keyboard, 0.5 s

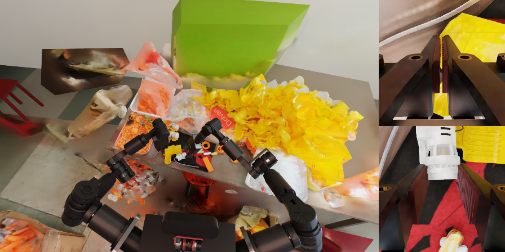R 4 1251 596, -30 95 7, -23 -14 96, 30. L -153 1268 617, -1 100 0, 91 1 42, 1. Camera 1295, 2 84 55, 100 -2 0

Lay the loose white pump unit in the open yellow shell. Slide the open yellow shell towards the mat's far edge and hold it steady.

R> a26 r8 w45 e5 x12 L> x1
